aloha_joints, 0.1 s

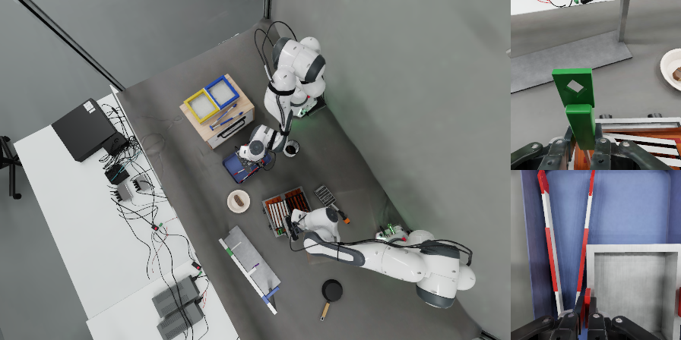R joints 16 10 8 -144 -9 152 29, 413 -322 58, 0 -6 -100, 12 -99 6, 7. L joints -26 14 -17 -126 72 153 -95, 491 107 157, 60 -6 -80, -14 -99 -3, 20. Camera 563 -58 1479, -8 -15 -99, -86 50 0
[-0.456, 0.252, -0.295, -2.191, 1.255, 2.679, -1.653, 0.24, 0.280, 0.167, 0.145, -2.511, -0.164, 2.657, 0.501, 0.08]

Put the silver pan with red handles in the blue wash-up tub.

[-0.456, 0.252, -0.295, -2.191, 1.255, 2.679, -1.655, 0.00, 0.278, 0.157, 0.146, -2.516, -0.164, 2.654, 0.500, 0.00]
